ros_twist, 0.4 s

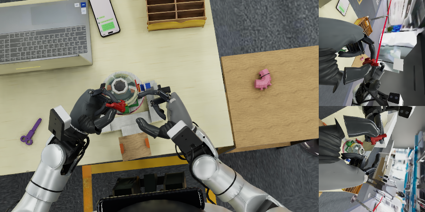R 312 -25 398, 26 94 20, 96 -26 -1, 48, tips 72 82 129, 70 131 145, 46 91 76, 21 106 83, 1 113 79. L 322 40 390, -19 -93 31, -98 21 2, 10, tips 58 -115 86, 56 -132 122, 32 -104 59, 13 -114 66, -8 -116 61. Camera 140 -43 1233, 20 -2 -98, -12 -99 0

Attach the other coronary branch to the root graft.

right_twist: {linear: {x: 0.003, y: -0.006, z: 0.030}, angular: {x: -0.05, y: -0.10, z: -0.07}}
right_gripper: {position: 0.051}
right_thumb: {thumb_x: 0.000, thumb_y: 0.000, thumb_z: 0.000}
right_index: {index_x: 0.000, index_y: 0.000, index_z: 0.000}
right_middle: {middle_x: 0.000, middle_y: 0.000, middle_z: 0.000}
right_ring: {ring_x: 0.000, ring_y: 0.000, ring_z: 0.000}
right_little: {little_x: 0.000, little_y: 0.000, little_z: 0.000}
left_twist: {linear: {x: -0.004, y: -0.019, z: 0.105}, angular: {x: -0.66, y: 0.05, z: 0.07}}
left_gripper: {position: 0.000}
left_thumb: {thumb_x: 0.000, thumb_y: 0.000, thumb_z: 0.000}
left_index: {index_x: 0.000, index_y: 0.000, index_z: 0.000}
left_middle: {middle_x: 0.000, middle_y: 0.000, middle_z: 0.000}
left_ring: {ring_x: 0.000, ring_y: 0.000, ring_z: 0.000}
left_little: {little_x: 0.000, little_y: 0.000, little_z: 0.000}
